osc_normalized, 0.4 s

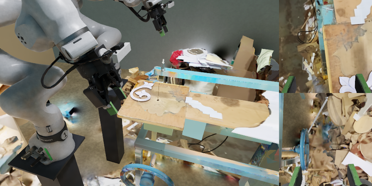R 350 -358 336, 50 2 -87, 3 -100 -1, 62. L 349 369 344, 50 -2 -87, -7 -100 -2, 78. Camera 533 -734 652, -25 79 -56, 95 30 0

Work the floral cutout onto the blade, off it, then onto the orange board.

[0.132, 0.311, -0.137, 0.075, -0.080, 0.270, 0.08, -0.001, 0.015, -0.181, -0.060, -0.047, -0.276, -0.83]
